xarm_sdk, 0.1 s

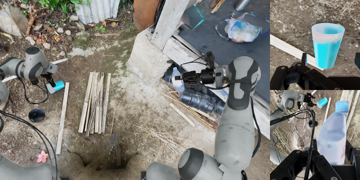R 448 -359 527, 19 84 -51, 17 -54 -83, 49. L 678 380 107, 2 -2 -100, 84 54 0, 86. Camera 5 11 1241, 47 -17 -87, -8 -98 15
right.set_servo_cartesian([447.7, -359.2, 527.3, -121.6, -13.8, -4.1])
right.set_gripper_position(471)
left.set_servo_cartesian([678.5, 380.3, 107.5, 179.8, 1.7, 122.4])
left.set_gripper_position(839)

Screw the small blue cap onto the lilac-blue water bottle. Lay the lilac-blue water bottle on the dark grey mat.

right.set_servo_cartesian([455.5, -420.2, 545.0, -126.2, -13.4, -9.4])
right.set_gripper_position(76)
left.set_servo_cartesian([677.5, 383.3, 109.7, 179.6, 1.4, 122.5])
left.set_gripper_position(845)
